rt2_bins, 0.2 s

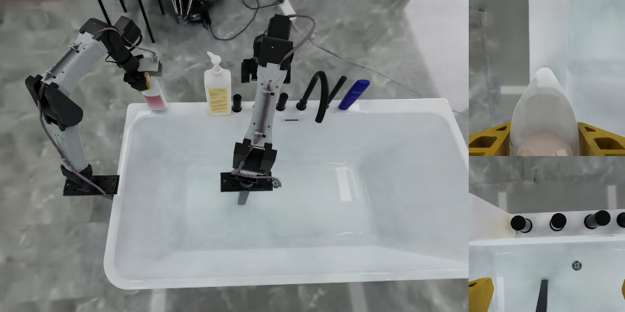R 273 -361 770, 47 -2 -88, -3 -100 1, 94. L 353 63 644, -1 -28 -96, -100 -1 2, 39. Camera -236 -241 1383, 35 -2 -94, -3 -100 1

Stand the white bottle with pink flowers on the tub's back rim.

0 128 128 128 128 128 128 0 128 128 128 128 128 128 255
